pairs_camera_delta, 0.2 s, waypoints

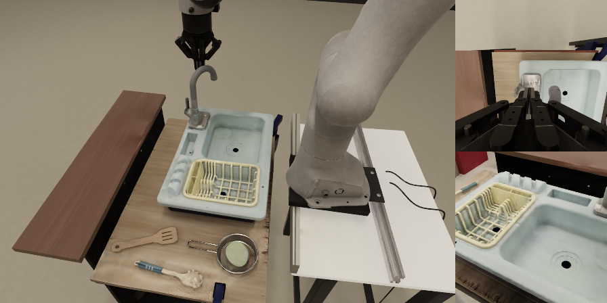R -80 -247 851, -1 70 71, 99 13 -11, 2. Camera 688, 1 -70 -71

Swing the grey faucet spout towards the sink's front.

position x=+18 y=+6 z=-6 rotation rx=-0.1 ry=-0.1 rz=+0.0 grip=-2
